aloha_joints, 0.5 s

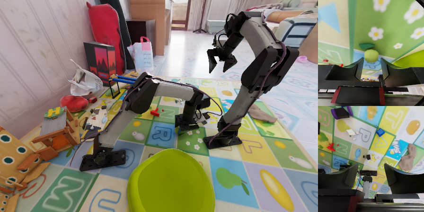R joints -10 86 109 -87 -6 -9, 278 -347 294, 45 3 -89, 1 -100 -3, 87. L joints -77 132 110 -69 0 13, 97 -87 29, 0 2 -100, -100 2 0, 58. Camera -300 100 550, 76 -14 -63, -17 -98 0
[-1.350, 2.310, 1.929, -1.205, -0.002, 0.235, 0.66, -0.177, 1.506, 1.903, -1.512, -0.111, -0.159, 0.99]

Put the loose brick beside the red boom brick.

[-1.348, 2.318, 1.982, -1.259, 0.002, 0.235, 0.67, -0.177, 1.506, 1.903, -1.512, -0.111, -0.159, 1.00]
